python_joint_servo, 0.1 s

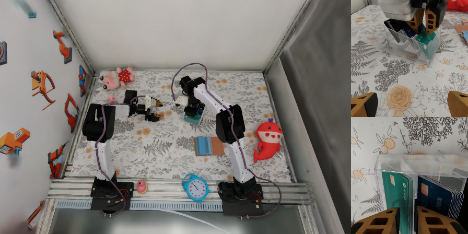R joints 29 135 120 -75 0 -40, 399 -83 59, -1 0 -100, 93 -36 -1, 14. L joints -9 123 68 2 69 51, 411 89 64, 9 -96 -27, -99 -10 1, 66. Camera -118 -12 946, 48 2 -87, 2 -100 -1
right.servo_j([0.513, 2.348, 2.087, -1.313, 0.003, -0.702])
right.gripper.move(0.014)
left.servo_j([-0.153, 2.149, 1.185, 0.039, 1.203, 0.886])
left.gripper.move(0.066)

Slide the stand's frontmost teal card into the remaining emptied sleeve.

right.servo_j([0.518, 2.330, 2.116, -1.348, 0.021, -0.697])
right.gripper.move(0.015)
